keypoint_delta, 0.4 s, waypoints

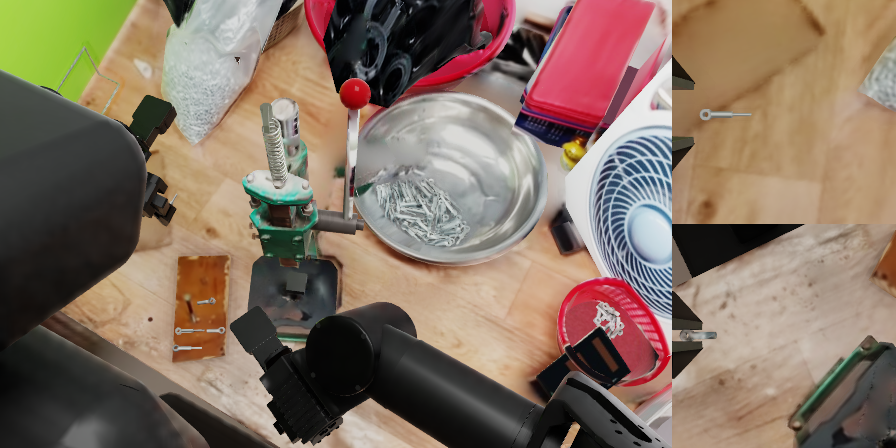R -38 899 138, 0 100 4, 80 -3 60, 9. L -294 910 458, 5 99 12, 92 0 -39, 36. Camera 947, 0 90 43, 100 0 0

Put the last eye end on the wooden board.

R384505506508499506480498506 L500500500504500499496500502
